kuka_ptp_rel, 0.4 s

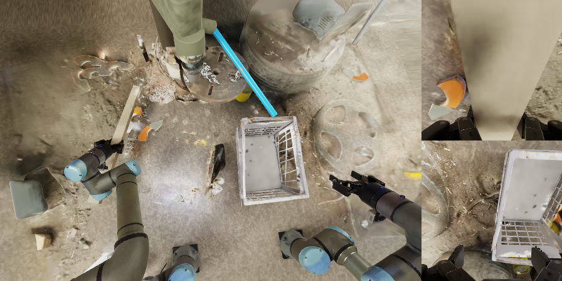R joints -70 -53 -112 -77 81 16, 377 -359 435, 49 2 -87, -3 100 0, 87. L joints 111 -59 97 -157 -110 37, 673 611 132, 55 -14 -82, 33 94 6, 50. Camera 425 181 1113, 20 -8 -98, -11 -99 6

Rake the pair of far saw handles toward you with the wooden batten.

L: PTP_REL {A1 -9.25, A2 -14.70, A3 19.15, A4 -13.37, A5 12.46, A6 -19.09}
L: GRIP(9.0)
